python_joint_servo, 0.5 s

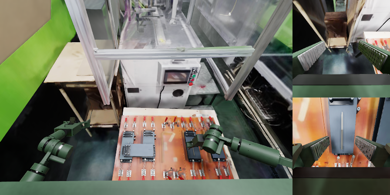R joints 127 -70 15 73 36 -68 -120, 465 -320 75, 14 -1 -99, -5 -100 0, 69. L joints -77 -90 106 -102 20 44 -21, 604 413 202, 74 0 -67, -2 -100 -1, 85. Torso joints 295. Base. Camera 113 4 984, 66 -1 -75, -1 -100 0
right.servo_j([2.220, -1.230, 0.257, 1.281, 0.629, -1.180, -2.091])
right.gripper.move(0.069)
left.servo_j([-1.352, -1.573, 1.847, -1.787, 0.344, 0.775, -0.364])
left.gripper.move(0.085)
torso.move(0.295)
base.move(0.000, 0.000, 0.000)

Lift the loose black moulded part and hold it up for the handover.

right.servo_j([2.228, -1.224, 0.252, 1.310, 0.628, -1.185, -2.095])
right.gripper.move(0.085)
